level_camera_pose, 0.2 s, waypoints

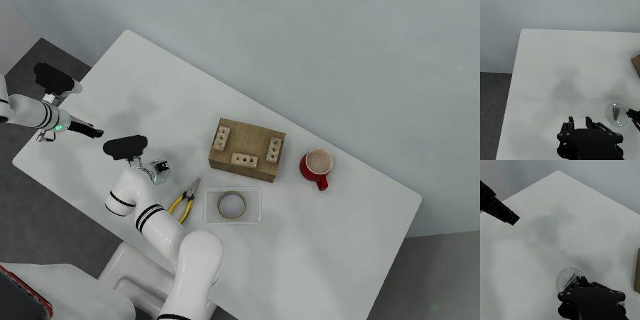R -241 911 254, -8 90 43, 97 -2 22, 4. L -396 828 331, 12 97 22, 87 0 -49, 29. Camera 986, 1 96 28, 100 -1 0
R440728313492590543597498522004 L401707333512597522587500451029

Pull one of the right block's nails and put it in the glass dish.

R438731313491591540597499524000
